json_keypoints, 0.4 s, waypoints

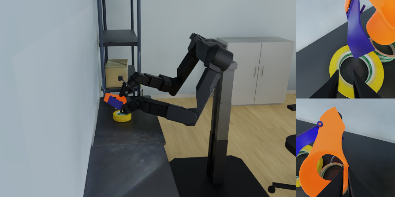R 550 -153 117, 70 8 -71, 21 -97 9, 7. L 542 12 67, 59 -59 -55, -70 -71 0, 23. Camera 574 1780 796, -10 -93 -34, -99 11 0
{"right": {"points": [465.9, -162.3, 202.6, 547.0, -139.6, 116.0, 552.5, -165.8, 118.6]}, "left": {"points": [470.7, 82.0, 133.9, 526.6, -3.6, 67.5, 556.8, 26.9, 67.4]}}

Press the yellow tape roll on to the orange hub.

{"right": {"points": [487.1, -113.9, 202.9, 568.9, -93.7, 116.9, 573.0, -113.2, 118.6]}, "left": {"points": [451.7, 101.3, 117.6, 508.2, 9.3, 62.0, 535.8, 33.6, 61.9]}}
